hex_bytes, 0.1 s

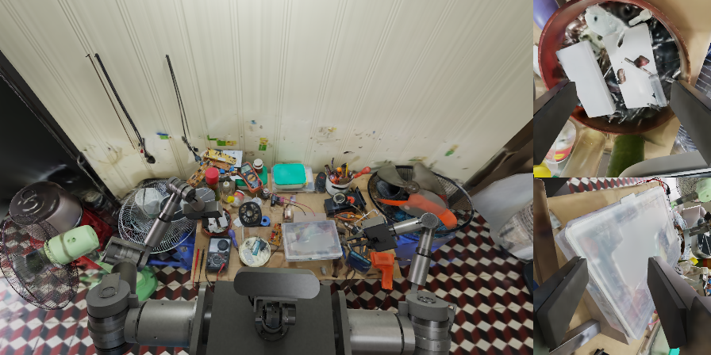R 384 1130 435, -81 58 -6, -56 -74 36, 34. L -227 1226 577, 12 98 13, -99 13 -4, 56. Camera 1330, 2 83 55, 100 -3 0

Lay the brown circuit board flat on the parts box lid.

7FD8028048008008008FE8008008008008008004E2
